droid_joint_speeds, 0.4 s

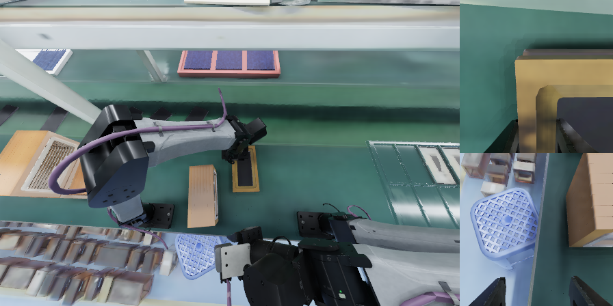R joints 102 73 41 -16 3 3, -62 6 136, -9 65 -75, 99 13 0, 40. L joints -55 122 85 -50 -6 -59, 246 10 32, 11 2 -99, 7 -100 -1, 22. Camera 57 9 568, 35 4 -94, 5 -100 -2

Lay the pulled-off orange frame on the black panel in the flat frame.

[0.00, 0.00, 0.00, 0.00, 0.00, 0.00, 0.56, 0.00, 0.00, 0.00, 0.01, 0.00, -0.01, 1.00]
